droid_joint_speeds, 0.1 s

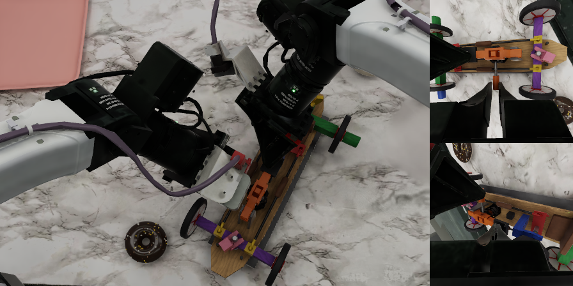R joints 36 112 91 -67 -35 -26, 241 -38 122, -30 50 -81, 79 -34 -51, 0. L joints -41 88 57 -33 40 74, 211 23 113, -15 -71 -69, -87 43 -25, 10. Camera 1 -1 697, 41 6 -91, 4 -100 -5

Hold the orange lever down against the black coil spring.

[0.00, 0.00, 0.00, 0.00, 0.00, 0.00, 0.99, 0.03, -0.02, -0.03, 0.04, 0.04, 0.00, 1.00]
